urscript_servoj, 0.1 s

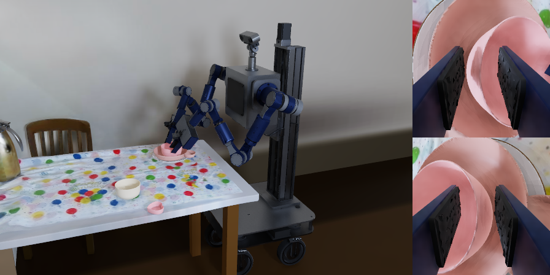R joints -69 97 68 -120 14 101 39, 504 -48 80, 50 44 -75, 0 -86 -50, 26. L joints -111 -104 137 -120 -6 107 -61, 505 64 82, 40 -46 -80, 0 -87 50, 25. Torso joints 385. Base. Camera 974 1885 825, -31 -89 -34, -94 33 0
servoj([-1.1981, 1.6966, 1.1886, -2.0862, 0.2366, 1.7701, 0.6839]) # right
rq_move(177) # right
servoj([-1.9454, -1.8104, 2.3963, -2.0898, -0.1083, 1.8593, -1.0604]) # left
rq_move(180) # left
set_torso([0.385])
set_base([0.000, 0.000, 0.0000])

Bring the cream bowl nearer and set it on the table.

servoj([-1.1544, 1.7041, 1.2159, -2.1072, 0.2481, 1.8407, 0.6840]) # right
servoj([-1.9902, -1.8203, 2.3696, -2.1112, -0.1395, 1.9217, -1.0653]) # left
rq_move(175) # left
set_base([0.000, 0.000, 0.0003])
